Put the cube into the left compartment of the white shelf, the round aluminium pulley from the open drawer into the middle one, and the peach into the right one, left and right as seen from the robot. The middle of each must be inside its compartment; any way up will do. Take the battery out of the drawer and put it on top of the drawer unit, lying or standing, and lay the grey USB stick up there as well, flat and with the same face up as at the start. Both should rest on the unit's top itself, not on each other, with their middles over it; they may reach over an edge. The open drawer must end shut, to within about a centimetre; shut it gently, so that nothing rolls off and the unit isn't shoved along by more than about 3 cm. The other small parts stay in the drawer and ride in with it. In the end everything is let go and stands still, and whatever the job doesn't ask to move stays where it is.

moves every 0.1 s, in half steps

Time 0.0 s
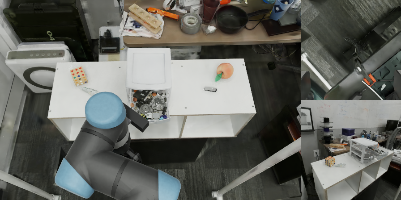C563 R478692299500600498579499439085

R504498511500496500500
R513498543500484500500
R524498588500466500500
R534504628502452501500
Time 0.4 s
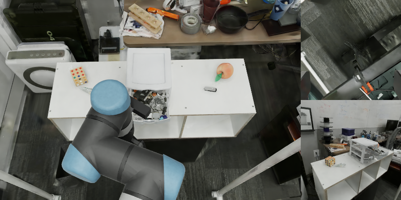C563 R481691306500600499584499446085

R539514656502442501500
R539530670502438501500
R535544672500436500500
R530552654500442500500
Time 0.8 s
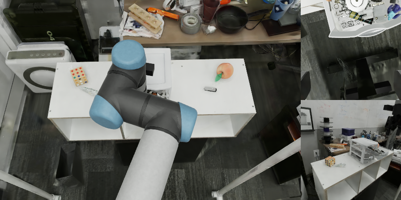C563 R489697340500600500599500486085

R522550623500454500500
R514536578500470500500
R504520535500486500500
R499508507
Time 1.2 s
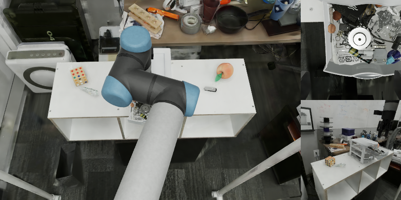C563 R491702353500600500600500503085

hold
hold
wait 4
R505528507
R516586522
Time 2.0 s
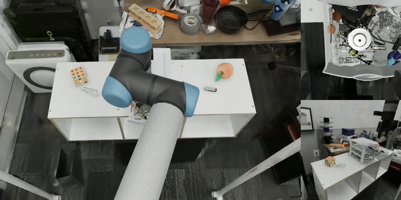C563 R491705354500600500600500503085

R523638528
R521630521
R512570508
R506520502
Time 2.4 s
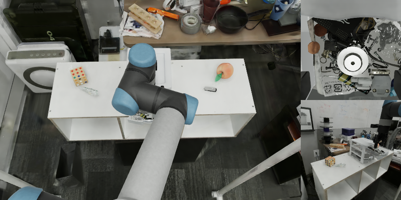C563 R494723357500600500600500504085

hold
hold
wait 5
R500508500500500500460
R500514500500500500460
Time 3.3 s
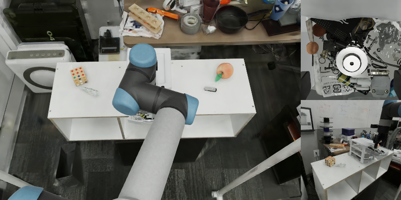C563 R495724357500600500600500503077

R500520500500500500460
R498518499500500500467
R498518499500500500483
R498516499500500500492
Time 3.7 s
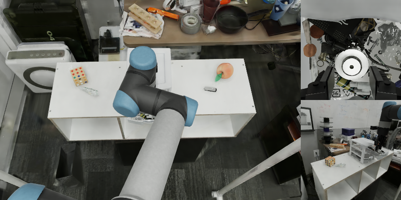C563 R495727357500600500600500503037

R500516500
R498514499
R498514499
R500512497
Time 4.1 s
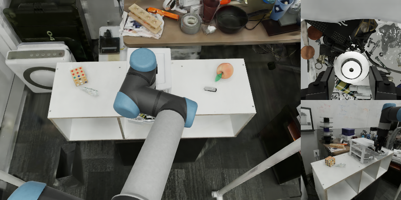C563 R495729357500600500600500503037

R498512499
R498510499
R498510499
R498510499
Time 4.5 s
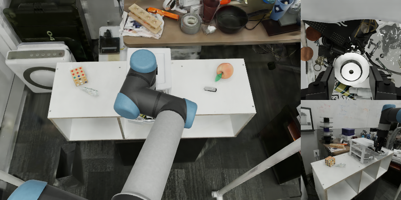C563 R495731357500600500600500503037

R498510499
R498508499
R498508499
R498508499
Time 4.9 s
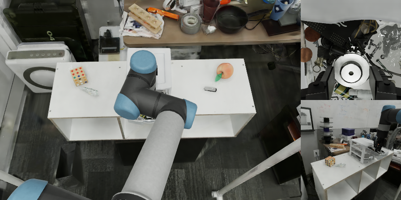C563 R495731357500600500600500503037

R498510499
R498508499
R498508499
R498508499
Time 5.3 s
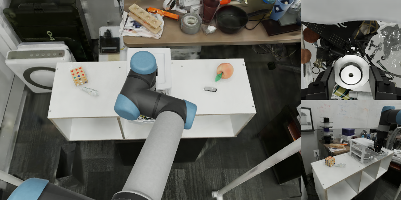C563 R495733358500600500600500503037

R497510497
R497508497
R498504499
R498502499
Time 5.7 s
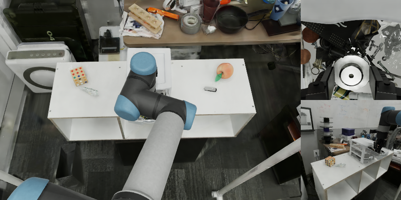C563 R495733357500600500600500503037

hold
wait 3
R500500500500500500463
R500500500500500500463
R500500500500500500464
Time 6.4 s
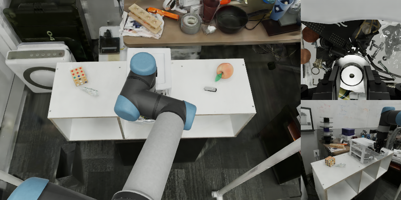C563 R495733357500600500600500503024

R500500500500500500476
R500500500500500500476
R500500500500500500476
R501482498
R503462500
R513432498506500500490
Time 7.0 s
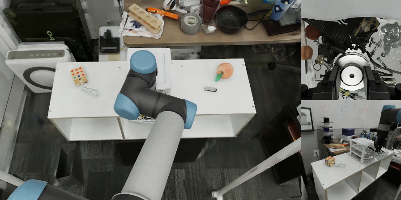C563 R495730357500600500600500503024

R523414499511500499490
R545398494521500500490
R559392493528498501490
R577396491536498502490
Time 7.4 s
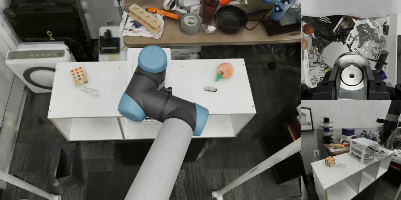C563 R503713356499599513600500504024

R584402489540498503490
R591416487543498503490
R593422485544496501490
R559452490528498498490
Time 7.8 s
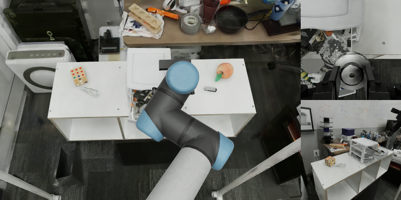C563 R518699354497593538600501506024

R525476496513500498490
R500496500
hold
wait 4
R507508501
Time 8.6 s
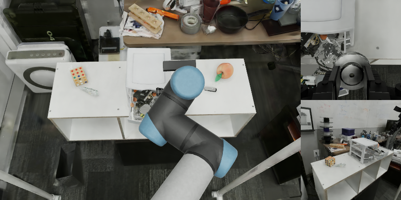C563 R520697354498591541600500505024

R522534506
R542574510
R562616512
R575648505
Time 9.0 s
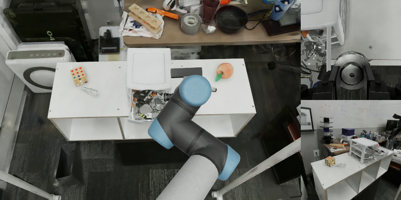C563 R528711355498591541600499505024

R580672493
R579688479
R573698463
R562698448
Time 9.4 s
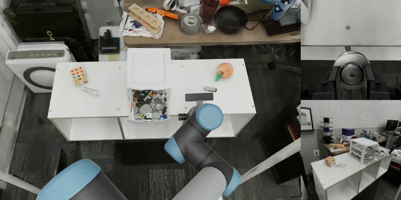C563 R542745351499591541600499505024

R544688435
R529672427
R515650425
R505626430
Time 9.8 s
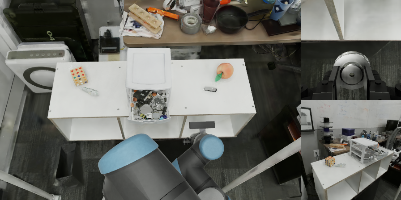C563 R548774338499591541600499505024

R497598439
R494572452
R492544469
R495522488
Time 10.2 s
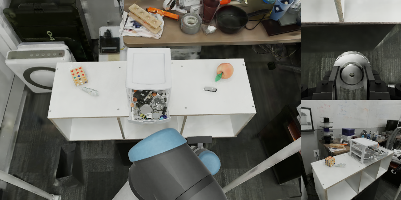C563 R547786330499591541600499505024

R497506497
hold
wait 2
R495512512
R481536539
